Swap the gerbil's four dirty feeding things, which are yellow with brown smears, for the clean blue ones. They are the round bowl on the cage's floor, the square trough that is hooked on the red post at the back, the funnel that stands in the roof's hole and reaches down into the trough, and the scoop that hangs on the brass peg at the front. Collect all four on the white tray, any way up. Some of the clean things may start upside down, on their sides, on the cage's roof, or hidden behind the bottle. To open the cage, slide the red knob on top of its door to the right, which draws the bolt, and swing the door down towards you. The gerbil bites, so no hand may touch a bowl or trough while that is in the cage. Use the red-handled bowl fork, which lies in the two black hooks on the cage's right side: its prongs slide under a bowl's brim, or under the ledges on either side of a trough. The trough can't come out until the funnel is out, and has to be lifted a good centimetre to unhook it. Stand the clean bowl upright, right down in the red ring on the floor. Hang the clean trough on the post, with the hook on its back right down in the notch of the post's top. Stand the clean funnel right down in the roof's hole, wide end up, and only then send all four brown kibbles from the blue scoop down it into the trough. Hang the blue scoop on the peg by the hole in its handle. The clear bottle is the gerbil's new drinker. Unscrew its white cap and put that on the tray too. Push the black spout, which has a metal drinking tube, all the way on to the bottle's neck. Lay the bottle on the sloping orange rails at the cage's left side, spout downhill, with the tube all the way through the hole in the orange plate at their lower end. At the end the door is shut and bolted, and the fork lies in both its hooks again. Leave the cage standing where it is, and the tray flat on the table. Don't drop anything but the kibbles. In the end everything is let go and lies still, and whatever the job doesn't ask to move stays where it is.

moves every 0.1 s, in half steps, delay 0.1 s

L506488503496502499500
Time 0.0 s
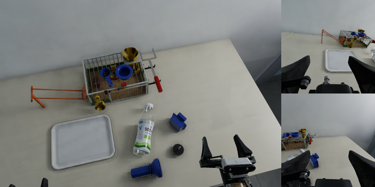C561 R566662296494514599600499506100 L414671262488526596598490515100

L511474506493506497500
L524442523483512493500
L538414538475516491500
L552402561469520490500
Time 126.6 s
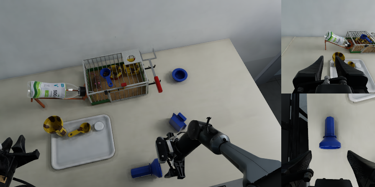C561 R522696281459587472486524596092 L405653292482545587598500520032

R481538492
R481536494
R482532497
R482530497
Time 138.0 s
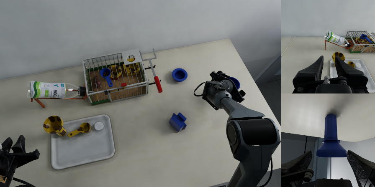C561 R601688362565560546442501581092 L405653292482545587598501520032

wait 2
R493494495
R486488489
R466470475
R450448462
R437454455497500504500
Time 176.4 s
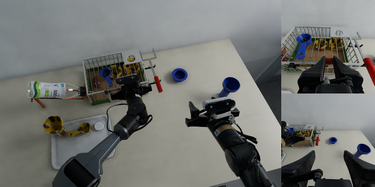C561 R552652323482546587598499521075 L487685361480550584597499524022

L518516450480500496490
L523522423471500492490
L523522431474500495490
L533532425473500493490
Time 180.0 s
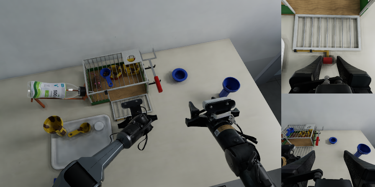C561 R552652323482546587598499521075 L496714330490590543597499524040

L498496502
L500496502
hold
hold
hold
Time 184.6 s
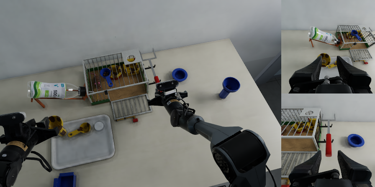C561 R524690357480557580597500525043 L418654306495561579599493512040

L464496467515494507500
L468498467515494507500
L468500467513494507500
L471500472511494506500
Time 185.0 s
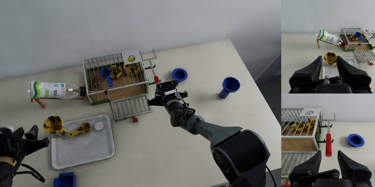C561 R524690357480557580597500525043 L412653299490554583599496515040

L476500479511496506500
L481500484509496504500
L484500487507496503500
L486502489508496502500
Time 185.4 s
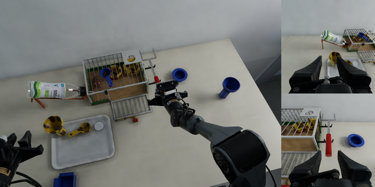C561 R524690357480557580597500525043 L408653295486550586599500517040

L486502489506496501500
L486502489506496501500
L488502490506496501500
L491504494506498501500
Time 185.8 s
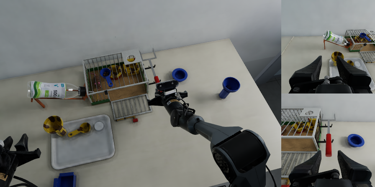C561 R524690357480557580597500525043 L406653293483547586598502518040

L494504499
L498502502
hold
L497502504
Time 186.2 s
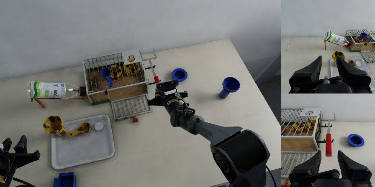C561 R524690357480557580597500525043 L406653292483546587598503518040

L497502504
L498502502
hold
hold
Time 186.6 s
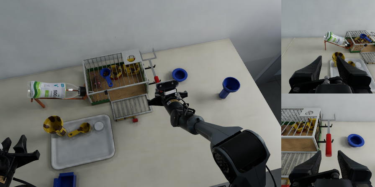C561 R524690357480557580597500525043 L406653292483545588598502518040

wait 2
R499502504
R498506510
R494514521
R490526531
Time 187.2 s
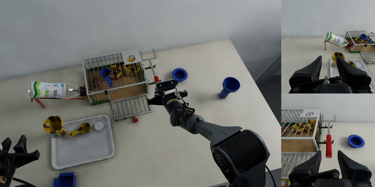C561 R523689358480556580597500524043 L405653292483545588598501519040

R487532536
R489532539
R494526531
R500520522
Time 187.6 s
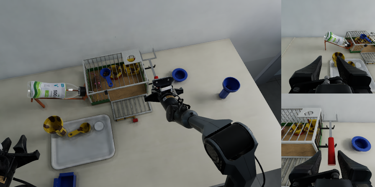C561 R520693363479556580597501525043 L405653292483545588598501519040

R504516513
R507512507
R507510503
R508508502
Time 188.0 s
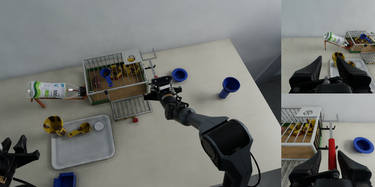C561 R520695365479556580597501525043 L405653292483545588598501519040

R508508502500500498464
R508508502500502498464
R506506501500502498480
R502506498498500498490
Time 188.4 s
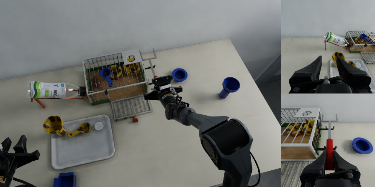C561 R521695366480555581597500524018 L405653292483545588598501519040

R500506498498500498490
R500506498498500500490
R500500498
R501494496
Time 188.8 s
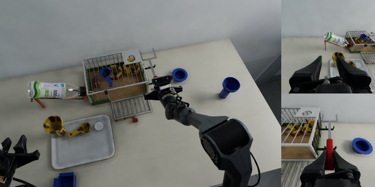C561 R521695366480555581597499525018 L405653292483545588598501519040

R503478496
R503464496
R509446494
R519432496
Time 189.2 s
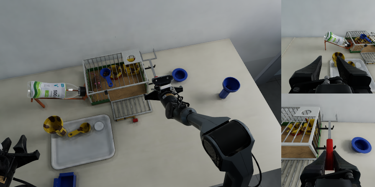C561 R521694365480558579597499525018 L405653292483545588598501519040

R518432499
R516442503
R510460502
R504470503
